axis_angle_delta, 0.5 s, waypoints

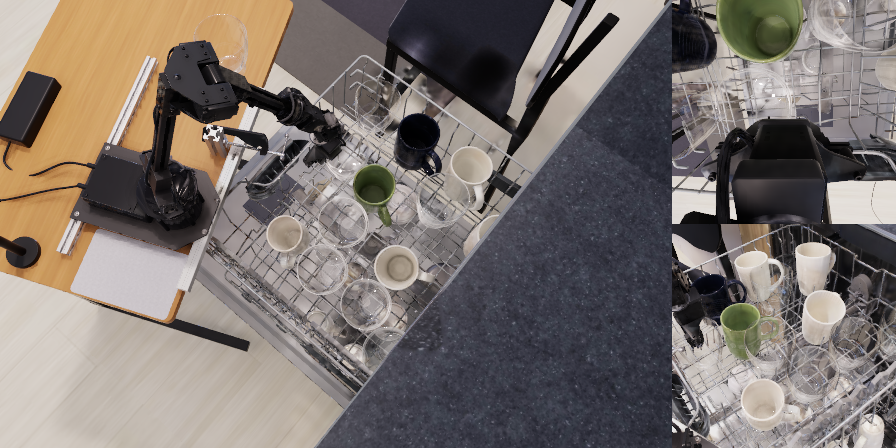R 213 197 130, 10 12 -99, -48 -87 -15, 26. Camera 366 -236 1118, -9 29 -95, 96 29 0

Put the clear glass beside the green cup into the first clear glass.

position: 0.0 -0.5 -5.7; rotation: -0.81 0.37 0.45 1.1; gripper: 2.8
